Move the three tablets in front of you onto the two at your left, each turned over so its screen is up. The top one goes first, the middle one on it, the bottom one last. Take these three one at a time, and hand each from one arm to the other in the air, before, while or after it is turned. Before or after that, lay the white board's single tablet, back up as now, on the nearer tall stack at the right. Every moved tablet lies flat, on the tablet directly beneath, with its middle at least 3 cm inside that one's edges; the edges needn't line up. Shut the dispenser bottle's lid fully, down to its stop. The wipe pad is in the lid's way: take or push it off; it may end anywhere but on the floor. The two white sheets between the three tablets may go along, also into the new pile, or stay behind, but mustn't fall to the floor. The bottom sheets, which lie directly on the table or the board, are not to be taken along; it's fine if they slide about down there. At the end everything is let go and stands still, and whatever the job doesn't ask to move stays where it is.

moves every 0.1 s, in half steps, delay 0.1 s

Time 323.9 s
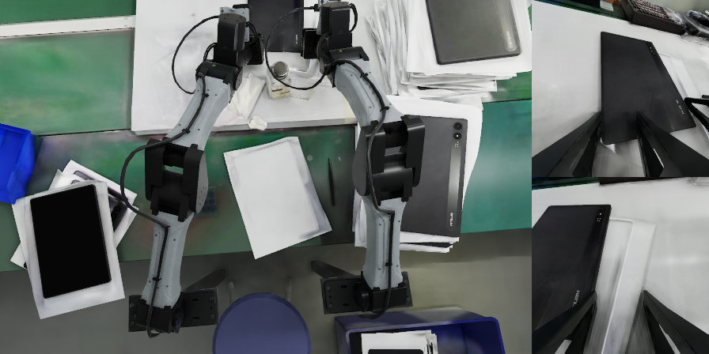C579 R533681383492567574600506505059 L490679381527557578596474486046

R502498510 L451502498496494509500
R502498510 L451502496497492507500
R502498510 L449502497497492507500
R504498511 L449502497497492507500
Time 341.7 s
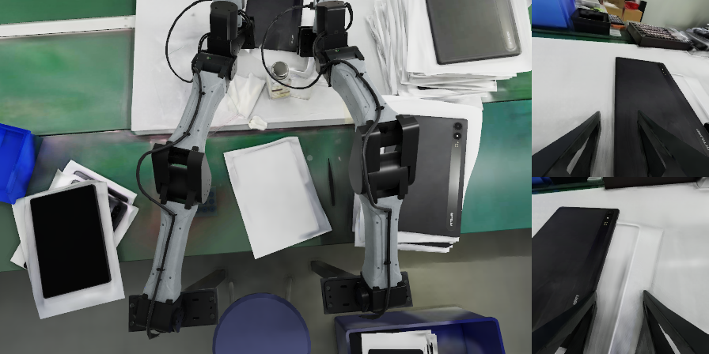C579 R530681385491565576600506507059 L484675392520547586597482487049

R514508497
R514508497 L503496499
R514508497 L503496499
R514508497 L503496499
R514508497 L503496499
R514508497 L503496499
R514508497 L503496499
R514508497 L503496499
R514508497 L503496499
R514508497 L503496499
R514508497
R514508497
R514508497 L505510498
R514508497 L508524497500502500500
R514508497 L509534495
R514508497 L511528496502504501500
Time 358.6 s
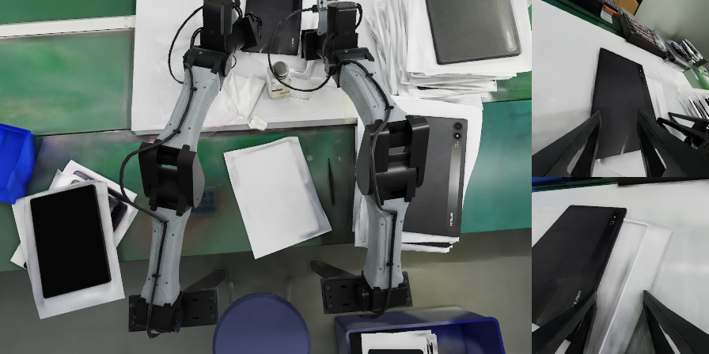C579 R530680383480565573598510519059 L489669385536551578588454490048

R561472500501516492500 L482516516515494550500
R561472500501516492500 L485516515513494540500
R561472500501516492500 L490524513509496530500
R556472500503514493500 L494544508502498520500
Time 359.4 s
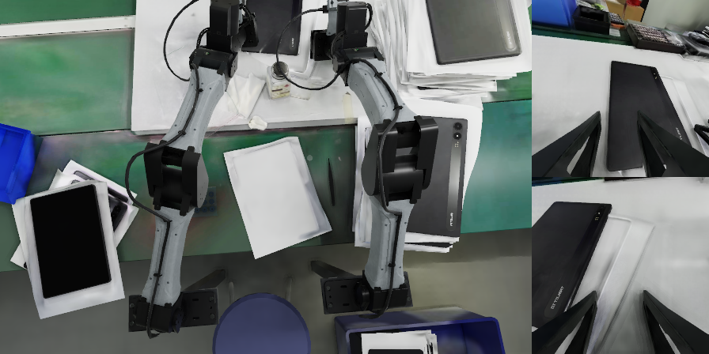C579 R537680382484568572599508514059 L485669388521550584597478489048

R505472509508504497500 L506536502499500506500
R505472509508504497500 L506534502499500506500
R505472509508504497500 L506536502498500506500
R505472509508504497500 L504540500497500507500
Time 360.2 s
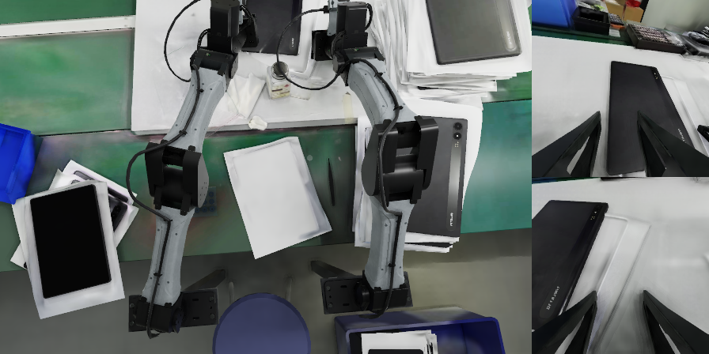C579 R538681382487568572599506512059 L485669389521549584597479489048

R495472511510500502500 L504540500495500507500
R495472511510500502500 L504540500495500507500
R495472511510500502500 L504540500495500507500
R495472511510498502500 L505540498495500507500
R495472511510498502500 L505540498495500507500
R493472510510498502500 L503538499495498507500
R493472510510498502500 L504532500496498505500
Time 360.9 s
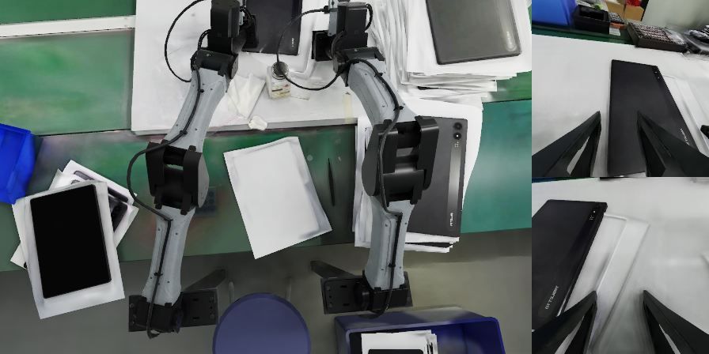C579 R538681382487568572599506512059 L485671389521550584597479489048

R493472512510498502500 L505530498496500505500
R493472512510498502500 L505528498496500505500
R494472513510498502500 L505526498496500505500
R494472513510498502500 L505526498496500505500
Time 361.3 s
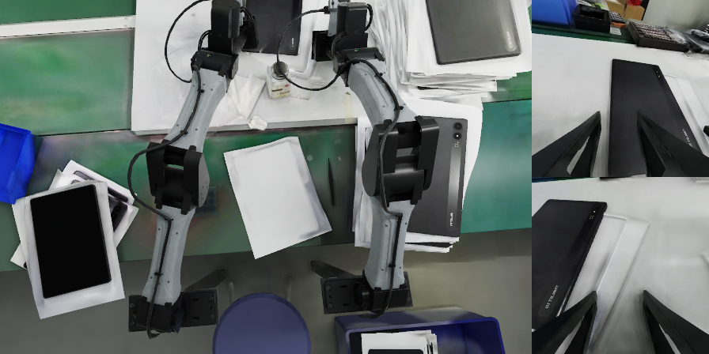C579 R538681381487568572599506512059 L485671389520550584597479489048

R494472513510498502500 L505526498496500505500
R493472512510498502500 L506528496496500505500
R493472512510498502500 L506530496496500505500
R493472512510498502500 L506528496496500505500
R493472512510498502500 L506524496
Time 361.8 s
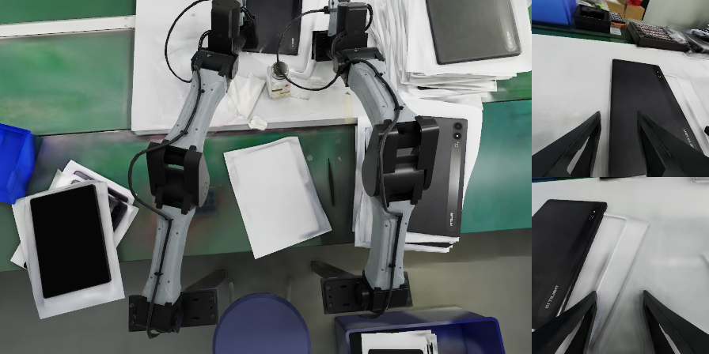C579 R538681381487568572599506512059 L485671389520550584597480489048

R494472513510498502500 L506526496
R494478513510498502500 L506538496495500502500
R494486513508498501500 L507550494494500499500
R496492514508500501500 L509560495493500497500
R497498512508500501500 L509570495493500495500
R499504513508498501500 L511572494493502495500
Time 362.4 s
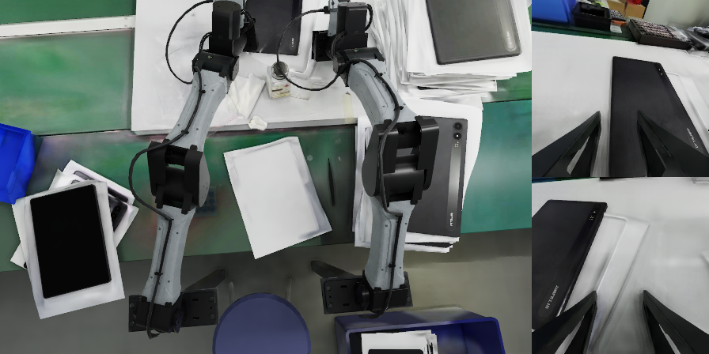C579 R538681382487568572599506512059 L485674389520550584597480489048

R499510513508498501500 L509572493492502492500
R498510510506498502500 L511554494494500493500
R499508508 L511540496496500494500
R499510508 L509538493495500496500
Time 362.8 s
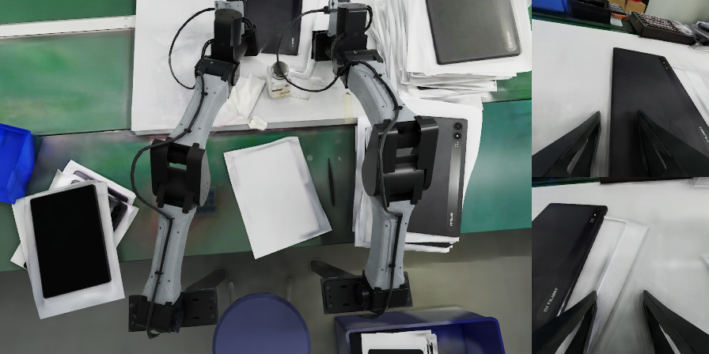C579 R538681382487566574599506512059 L485679389520551584597478489048

R499510506 L510538491494500498500
R501508507 L518538488492500494500
R501510507 L526536485490500493500
R499510506 L532534481489500491500
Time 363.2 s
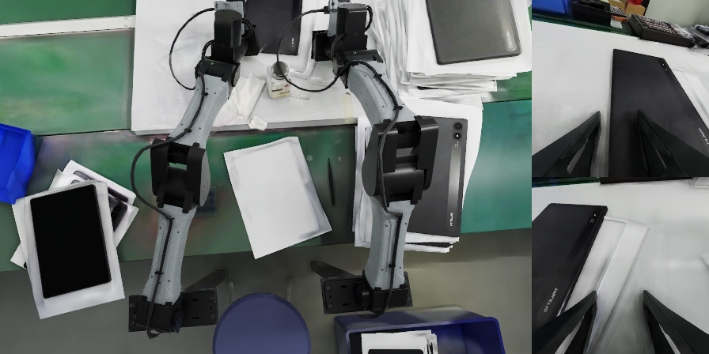C579 R538681382487566574599506512059 L486679389521549584597477490048

R499510506 L537534479487500490500
R501510507 L539534480485498489500
R501510507 L537532479485498489500
R501510507 L538530477485498489500
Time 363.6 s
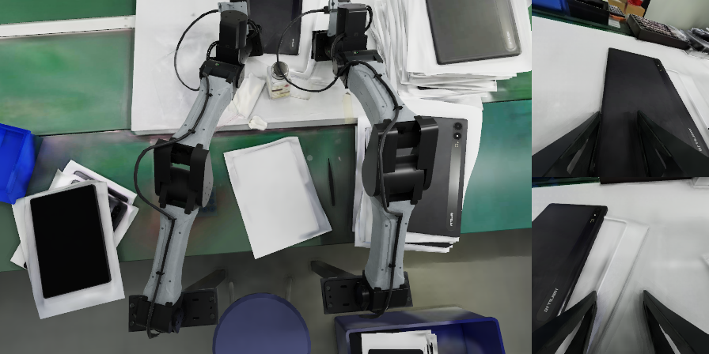C579 R538681382487566574599506512059 L489679388521550584596473492048

R501510507 L545530476485500489500
R499508506 L543530477486502492500
R499508506 L550530476484504491500
R499510506 L552530475484504491500
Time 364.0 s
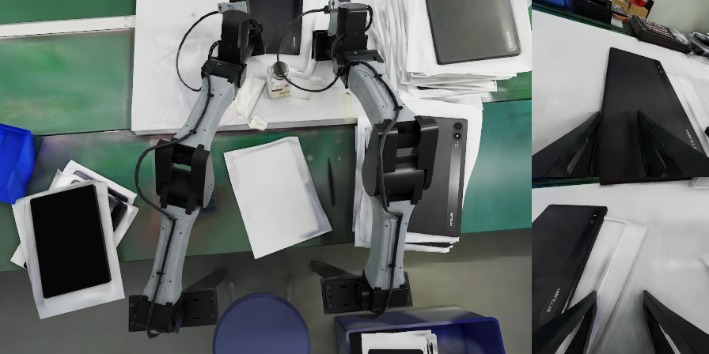C579 R539680383487566574599506512059 L490679388520550584595470495048

R498510506 L552528475487504490500
R498512504 L550528476489506491500
R498512504 L550528476489506491500
R498512504 L549526478487506490500
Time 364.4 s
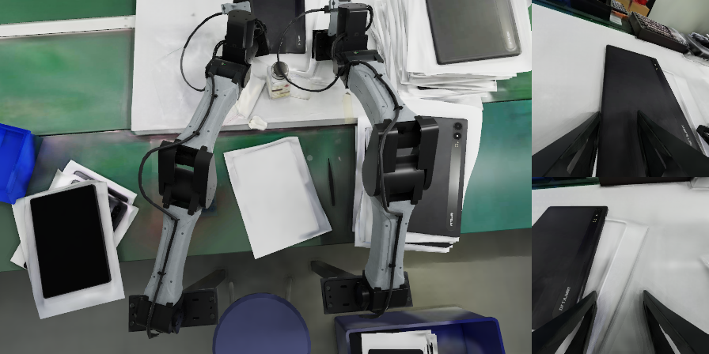C579 R539680383487565574599506512059 L492678387521551583594467496048

R498512504 L547526477489506491500
R498512504 L544526478488506493500
R498512504 L541528481489508495500
R498514504 L537528481491508496500
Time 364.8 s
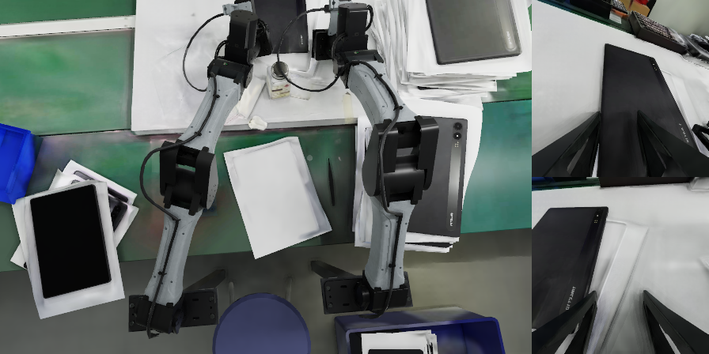C579 R539680383487565575599506512059 L494678386521552583594465497048

R498512504 L537528481491508496500
R498512504 L536528483491508496500
R498512504 L536528483491508496500
R497514503 L536528483491508496500
R497514503 L536526483493508497500
R498512504 L536528483493508497500
R499514502 L533526484493506497500
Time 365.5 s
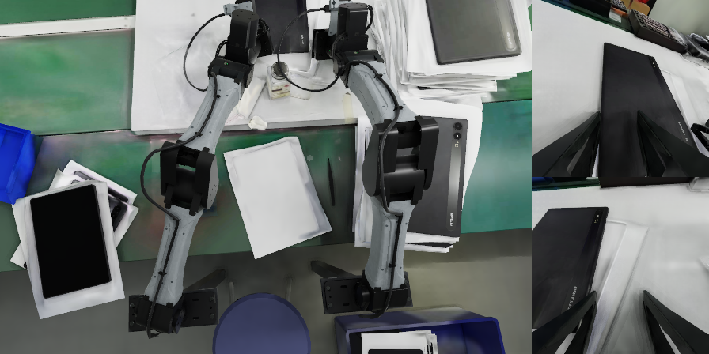C579 R539680383487565575599506512059 L494678386522552583594465497048

R499514502 L531528485493506497500
R497514501 L526528485493506497500
R497514501 L523528486493506497500
R497514501 L523526486493506497500
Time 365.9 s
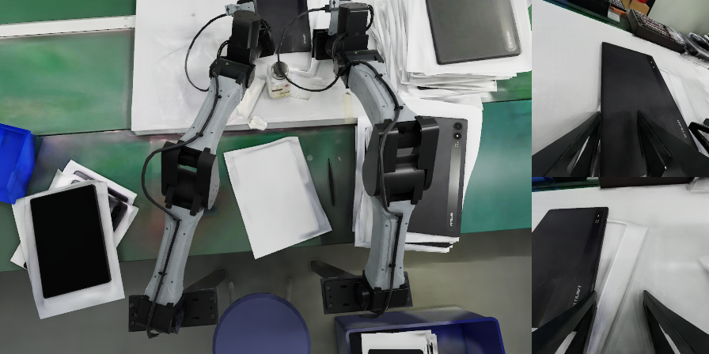C579 R539680383487565575599506512059 L495678386522552582594465497048

R497514501 L523528486493506497500
R497514501 L523528486493506497500
R497514501 L523528486493506497500
R497514501 L523528486493506497500
R497514501 L523526486493506497500
R497512501 L523528486493506497500
R497508501 L521526487492506499500
R498508499 L521526487494506499500
R498508499 L521526487494506499500
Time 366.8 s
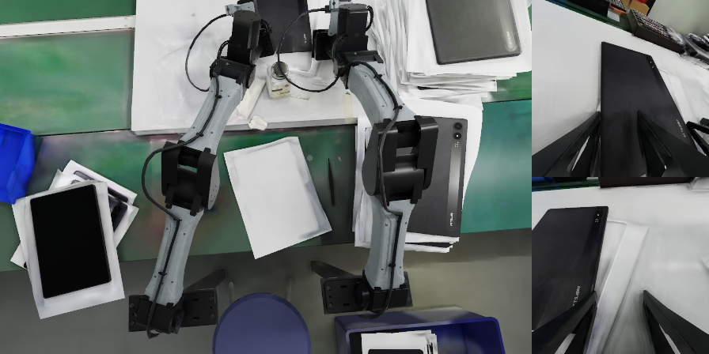C579 R539681384487564575599506512059 L495678386523552582593464497048

R496508498 L521528487494506499500
R499508502500500500500 L519526486494506499500
R499510506 L519526486494506499500
R500510509502500501500 L519526486494506499500
R500512511502500501500 L517526486492506499500
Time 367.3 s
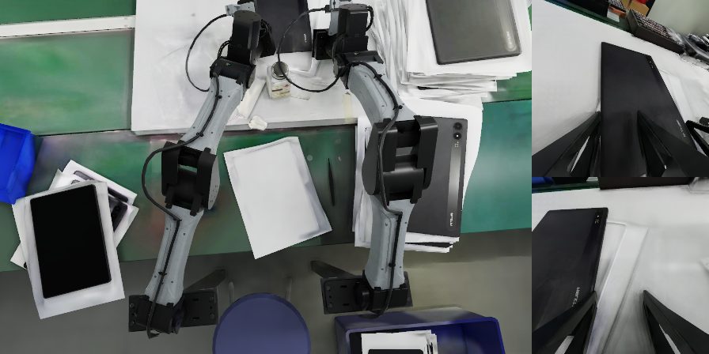C579 R539681384487563576599506512059 L496678386523552583593464497048

R500512511502500501500 L514528487492506499500
R500514511502500501500 L513526486491504500500
R494514504 L513526486491504500500
R487512499 L515526485490504498500
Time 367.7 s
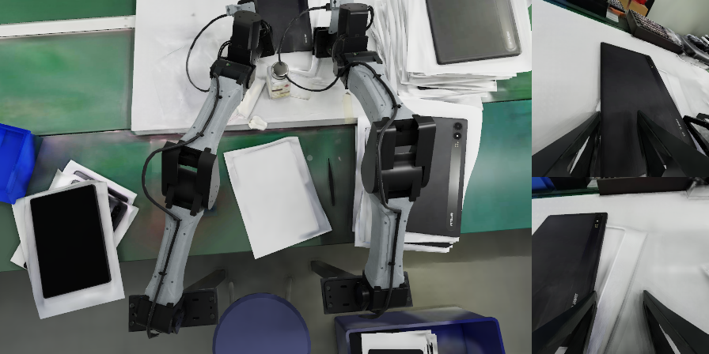C579 R539681387487561578599506512059 L496678386523551583593464496048

R483512495 L515526485490504498500
R479512493 L515526485490502498500
R479510493 L518526484488502497500
R473510493 L518526484488502497500
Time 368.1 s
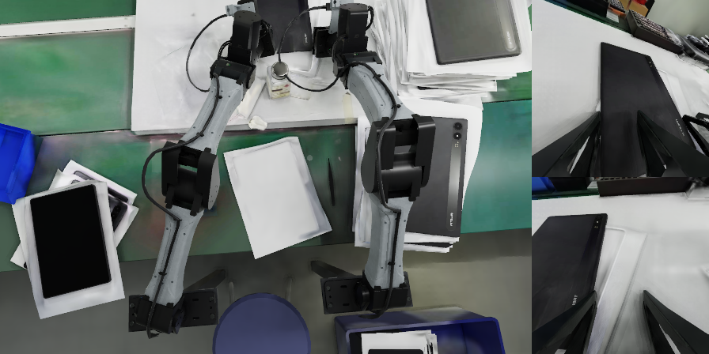C579 R539681387487560579599506512059 L496678386523551583593463497048

R470510489 L515526480487504499500
R468510488 L514526478486504503500
R465510485496496500500 L514528473483504504500
R464510482496494500500 L513528471483504504500
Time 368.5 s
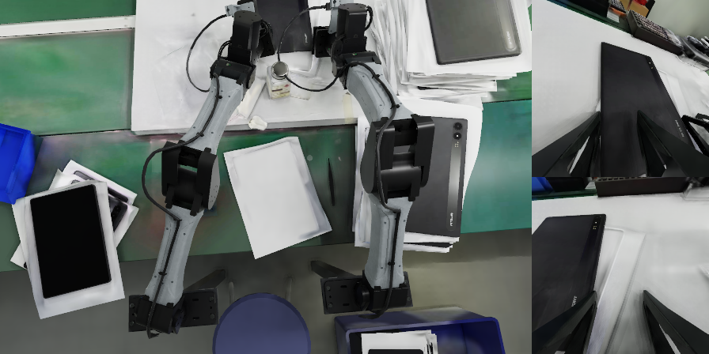C579 R539681387489560579599506510059 L496678386523551583593463497048

R460510481494494499500 L512528468481504505500
R458510477493492501500 L511528465480504506500
R455510474491492500500 L510528463479504508500
R454510471491492500500 L509526460479504508500
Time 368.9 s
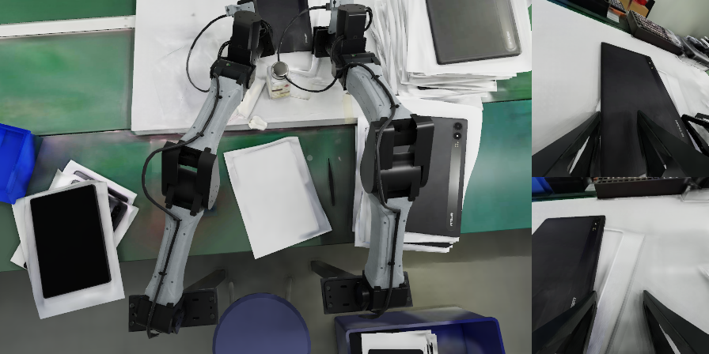C579 R540681387489559580599505510059 L496678386523551583593463497048

R451510468489490500500 L507526459476504509500
R448510464488490502500 L505526459476504509500
R446510464487488501500 L505526459476504509500
R443510460485488500500 L503526458476504509500
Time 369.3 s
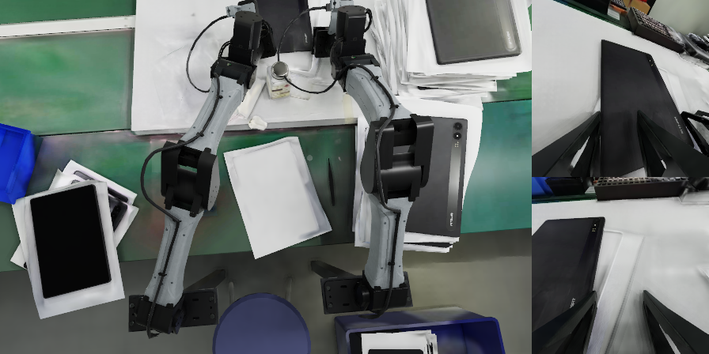C579 R540681387490558581599505509059 L496678385523553582593463498048

R441510459485486500500 L501526457478504510500
R438510458485486500500 L500526459477504512500
R439510459484486502500 L499526462478504510500
R441510461484486502500 L499524467481502509500
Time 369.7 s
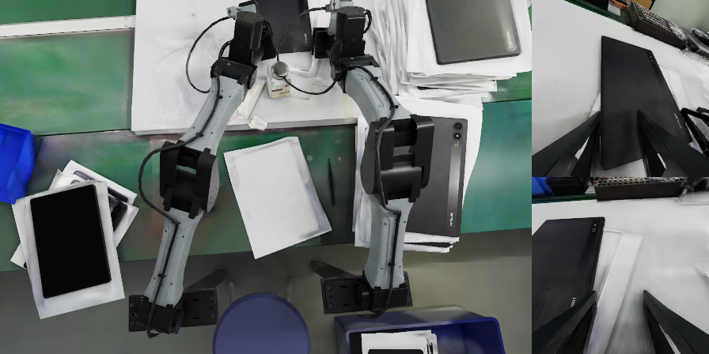C579 R540680387490558581600505509059 L496678383522555580594465498048

R441510461484486502500 L499524467481502509500
R440510463484486502500 L499526467481502509500
R441512461484486502500 L501524468482502507500
R441510461484486502500 L500524470482502507500
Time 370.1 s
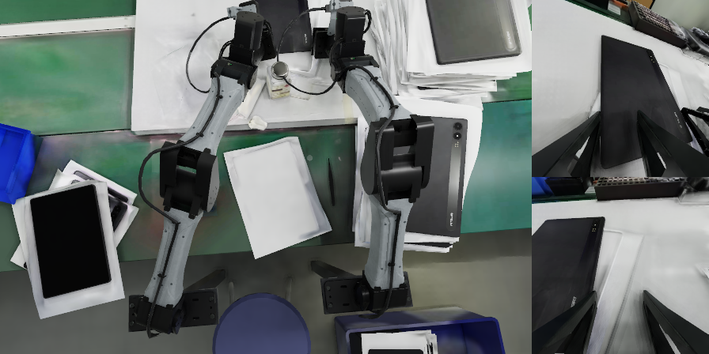C579 R540680386490558581600505509059 L496678383522556580594465499048

R440510463484486502500 L500524470482502507500
R440512463484486502500 L500524470482502507500
R440510463484486502500 L500524470482502507500
R440512463484486502500 L500524470482502507500
R440510463484486502500 L499524471482502507500
R440510463484486502500 L500524476484502506500
R440510463484486502500 L498524480487502505500
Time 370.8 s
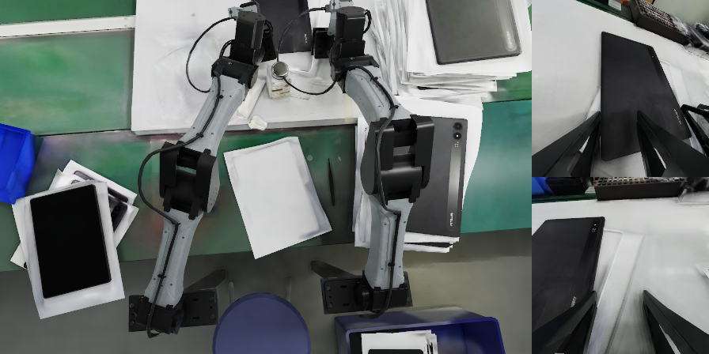C579 R540680386490558581600505509059 L496678381521559578594467500048

R440510463484486502500 L498522484489502504500
R440510463484486502500 L498522484490502502500
R443512465486486503500 L497522486490502502500
R448516469486486503500 L499522487490502502500
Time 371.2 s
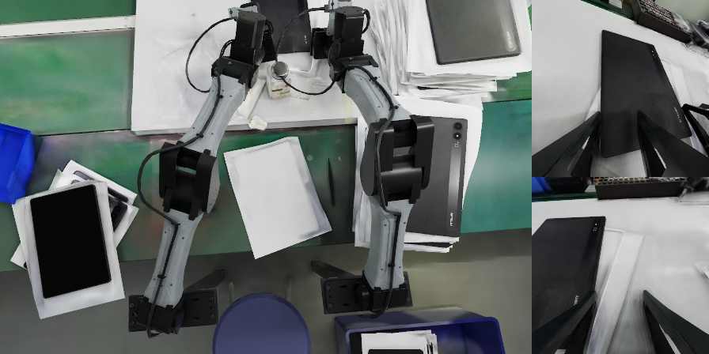C579 R539680385491559580600504508059 L496678380520560578595468500048

R450516474488486503500 L501522487491502500500
R450516474488486503500 L503522488491502500500
R450516474488486503500 L503522488491502500500
R451518477488486503500 L507522488491506500500
R452522479485486504500 L514520487489510500500
R452522479485486504500 L514520487489510500500
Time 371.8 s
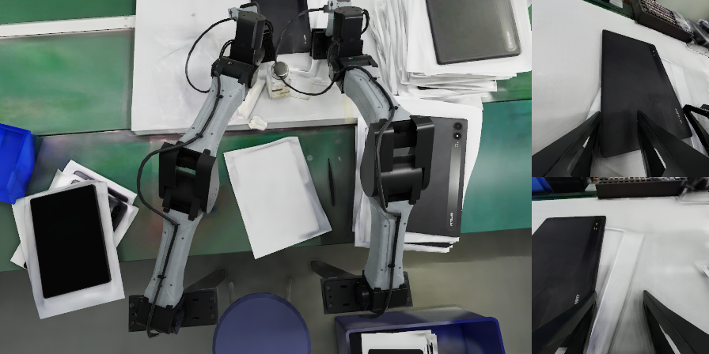C579 R539680385491559580600503508059 L496678380520560577595468500048

R451524481483486504500 L521520487490512498500
R454526485483486504500 L526520490491512496500
R455528487485486504500 L528520490492512494500
R456530492486486503500 L534518493494516493500
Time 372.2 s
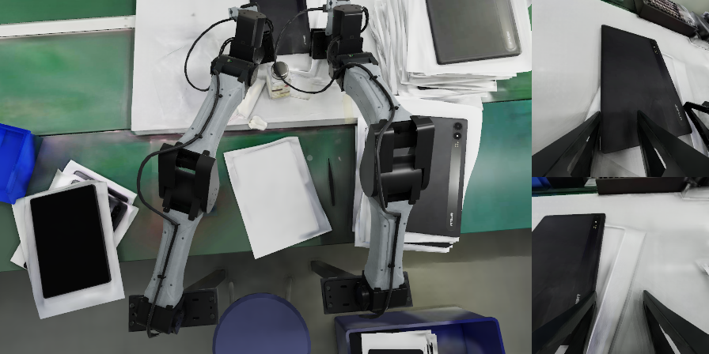C579 R538679384491562578600503509059 L496679379520564575595469501048

R459536495488486503500 L541518496495518491500
R477536499488492502500 L538518497497516492500
R516534503490500498500 L530518502499512493500
R535534504491506496500 L523518501501508494500
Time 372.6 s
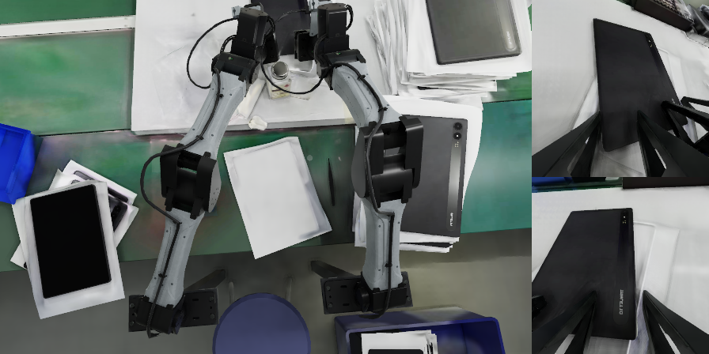C579 R526679383481564574598507519059 L498679377524565572595468498048

R543534506493508495500 L521518502501508494500
R543534506493508495500 L521518502500508496500
R545534506493508495500 L521518502500508496500
R543532506493508495500 L520518504502508496500
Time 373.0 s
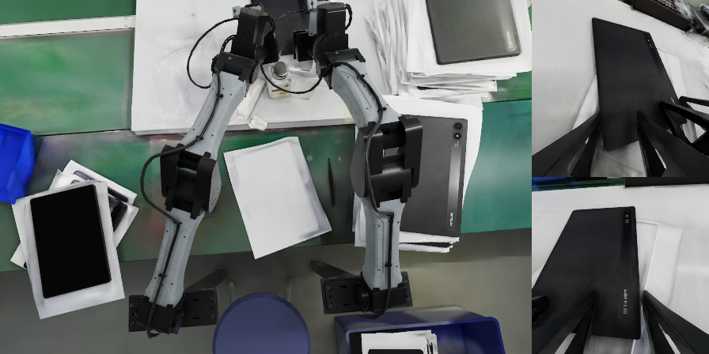C579 R526680382480565574598508519059 L499679377525566571594467497048

R543534506493508495500 L518518503502508494500
R543532506493508495500 L518518503502508494500
R543532508493508495500 L520518504502508494500
R543534506493508495500 L518518503502506496500
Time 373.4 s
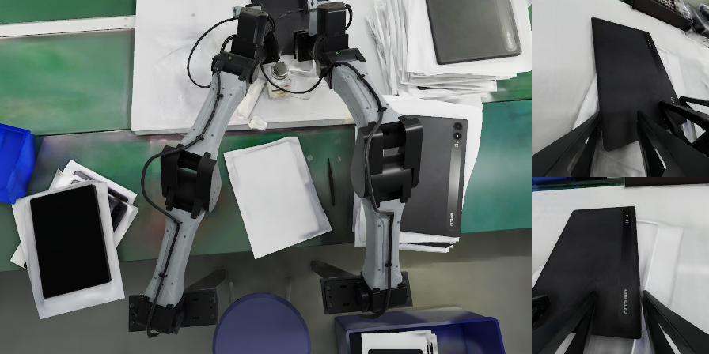C579 R526680382480565574598508519059 L499679377525565571594467497048

R544534508493508495500 L518518503502506496500
R544534508495508496500 L518518503502506496500
R544532508496508494500 L518518503502506496500
R545532506496508494500 L518518503502506496500
R544532508496510494500 L516518503502506496500
R545534506496510494500 L516518503502506496500
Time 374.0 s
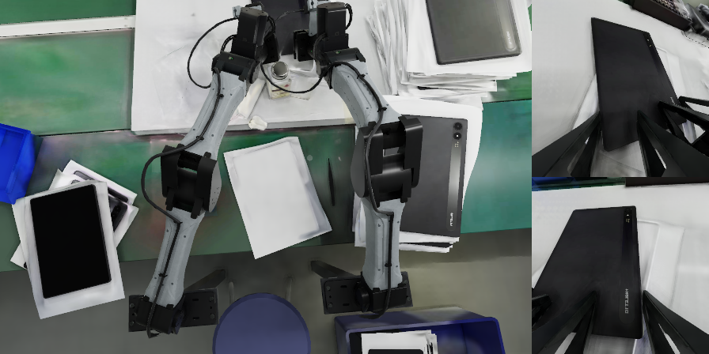C579 R525680382480565573598508519059 L499678377525565571594467497048

R545534506496508494500 L514518502502506496500
R545534506496510494500 L514518502502506496500
R543534506496508494500 L514518502502506496500
R543534506494508493500 L513518501
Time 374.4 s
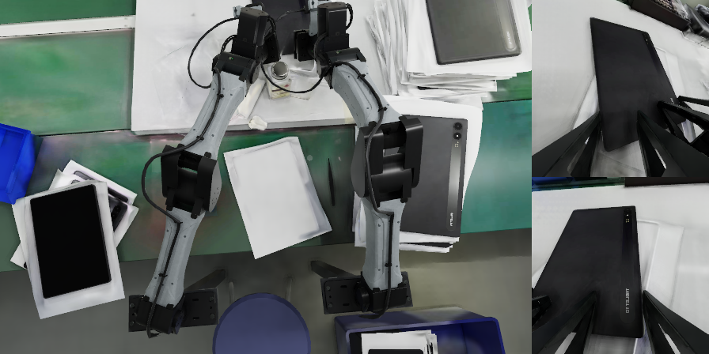C579 R526680383480565573598508519059 L500678378526565571594466496048

R545534506494508493500 L510518502
R543534506496508494500 L511518500
R543534506496508494500 L510518502
R543534506496508494500 L508518501
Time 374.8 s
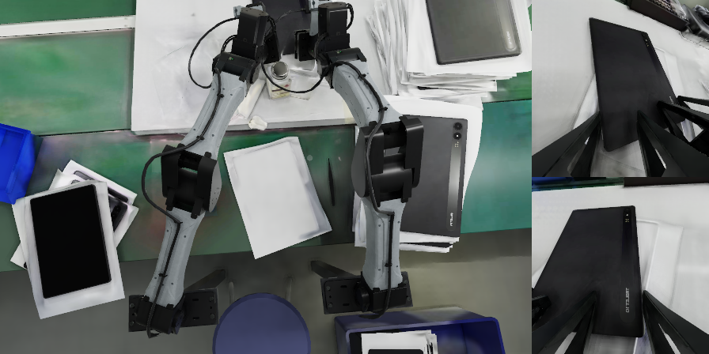C579 R526680383480565573598508519059 L500678378527564572594466495048

R543534506493508495500 L508518501
R543534506495508496500 L508518501
R537532505495508496500 L508518501
R535532504496508494500 L508518501
R537532505496508494500 L508518501
R535532504494508493500 L508518501
R535532504496508494500 L508518501
R531528505493508501495 L506516501
R525522502493508510495 L504516500498502499500
R521518502491510516492 L504514500
R511514500491510520495 L503512499500500500500
R504508500492508525492 L500512500
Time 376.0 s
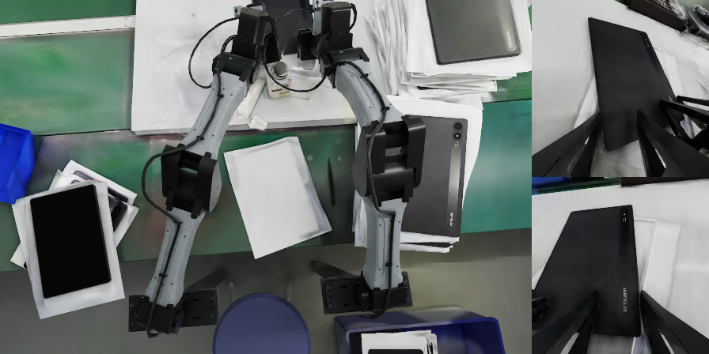C579 R528680383479565573598512517052 L500678378527564571594466495048

R504504500493508527494 L498510499
R496504500495506522500 L494510498498498499500
R489504500495502515500 L490510498497496501500
R483504499497502512500 L486512498
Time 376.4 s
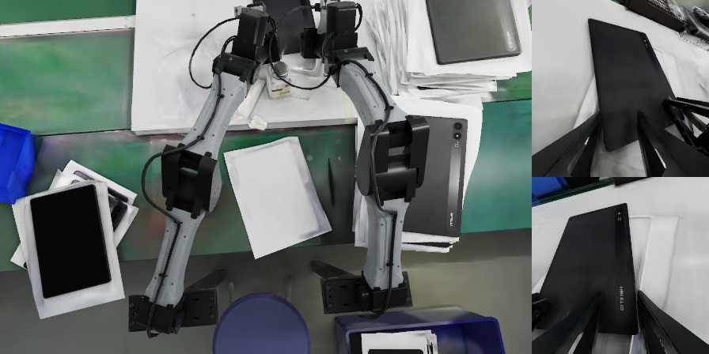C579 R529680383477565572597520513046 L500678378528564572594465495048

R479504498498500510500 L484512497497494503500
R475504498496500509500 L479512498498494504500
R468504497497498507500 L477512499498492506500
R465504496497498507500 L472512499498492506500
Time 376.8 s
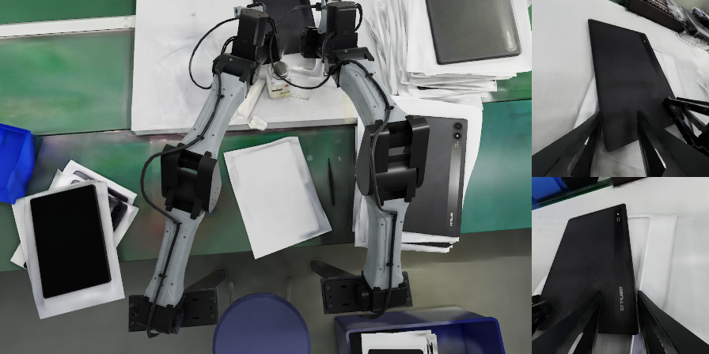C579 R529680383477565573597522511046 L500678378528563572594465494048

R460504496497498507500 L470512498495490507500
R456504496497496507500 L466512498495490507500
R452502495497496507500 L461512499495488507500
R448502495497494507500 L460512498494488508500
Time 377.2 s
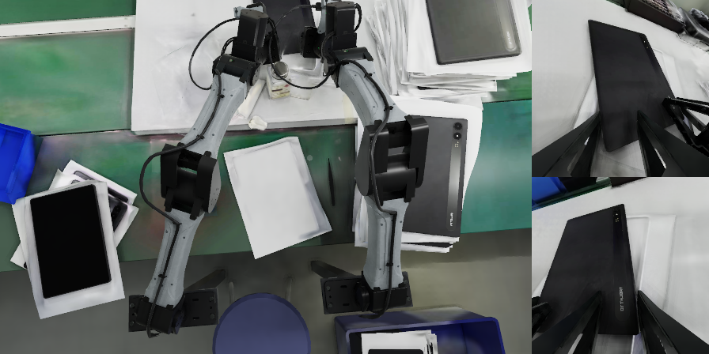C579 R529680383478565573597522510046 L500678378528563573594465494048

R444502493497494507500 L457512499494486508500
R440502493499492508500 L454512500494486508500
R437502495499492508500 L452512499494486508500
R433502493499490508500 L451512498494486508500
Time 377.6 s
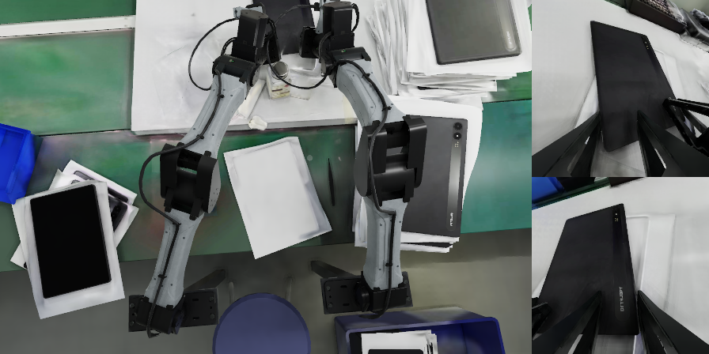C579 R528680383480565573597521508046 L500678378527563573594466495048

R431502494499490508500 L446512498494484508500
R429502493498488510500 L446510498494484508500
R426500494500488511500 L444510498494484508500
R428500495500488511500 L448508499492486508500
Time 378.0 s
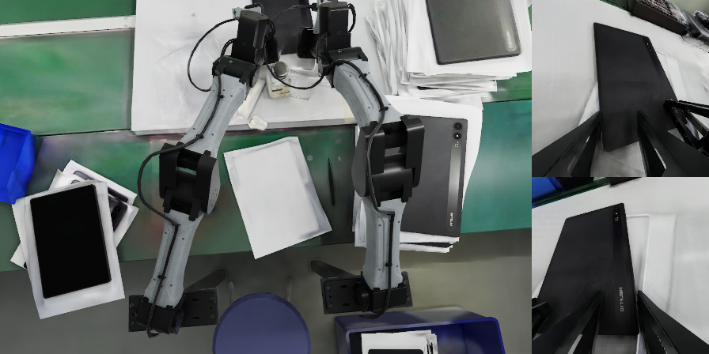C579 R527680383481566573598520507046 L499678378524562574594467497048

R433500495500488511500 L451508498492488508500
R434500496500488511500 L454508500493488506500
R436500496500486511500 L455508498493488506500
R436500496500486511500 L455508498493488506500
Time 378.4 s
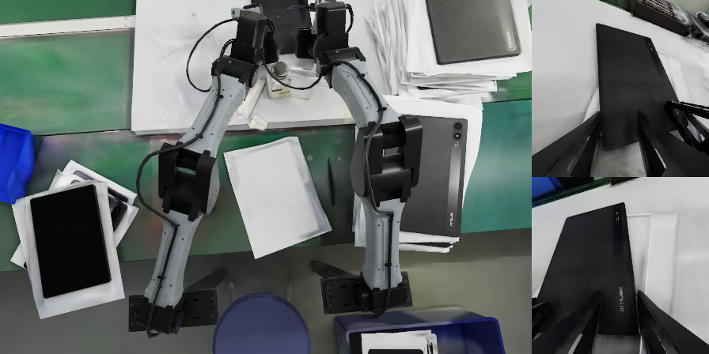C579 R526680382482566573598520506046 L498678378523562575595468498048

R436500496500486511500 L457508499493488506500
R436500496502486512500 L457508499493490506500
R438500497502486512500 L457508499493490506500
R438500497502486512500 L457508499493490506500
R438500497502486512500 L457506499493490506500
R438500497502486512500 L456504501493490506500
R436500496502486512500 L456502501495490507500
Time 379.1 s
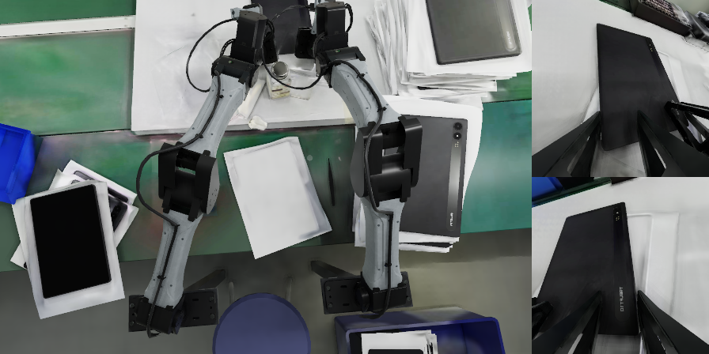C579 R526680382482566573598520506046 L497679378523562575595468498048

R439500495502488512500 L456498501494490508500
R442500497500488511500 L458494501497490507500
R449500497500488511500 L464490502497492507500
R455500498500490509500 L468488504497492507500
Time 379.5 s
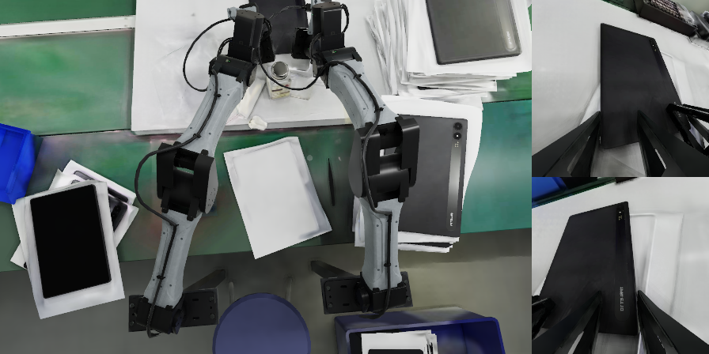C579 R523680382480566573598521507046 L495679378520563575595469500048

R458500497500490509500 L470484504497494507500
R460502498500490509500 L471484507499494506500
R464502498500492509500 L474480515505494504500
R466502498501492507500 L475476518508494506500
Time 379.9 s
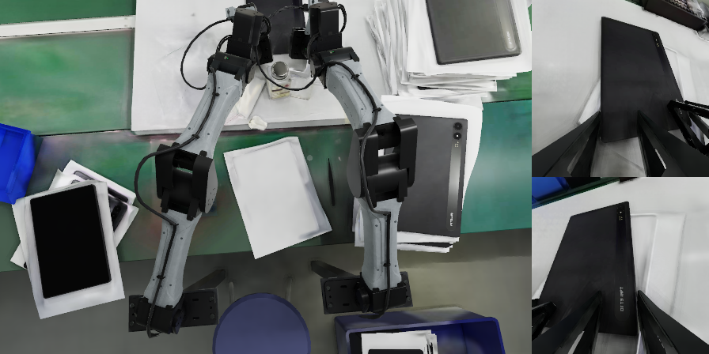C579 R522680382479566572597522508046 L493679377518567572596472502048

R468502499501492507500 L477476518509494504500
R470502498501492507500 L478476521509496504500
R470502498501492507500 L478476521510496502500
R470502498501492507500 L478476521510494502500
